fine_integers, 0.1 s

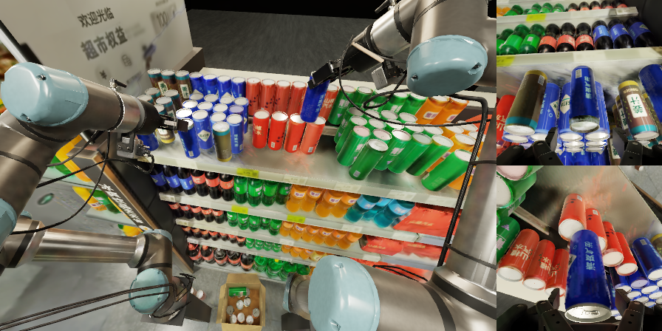R 466 -161 268, 53 40 -75, -60 80 1, 73. L 350 250 175, 73 -12 -67, 16 99 0, 72. Camera -79 5 502, 67 4 -75, 8 -100 2
46612,-16055,26762,-7654,23136,2992,7328,35023,25007,17501,1890,22975,-777,7220

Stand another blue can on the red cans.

43836,-17961,29557,-7657,23098,2977,7311,35019,25016,17488,1891,22967,-779,7260
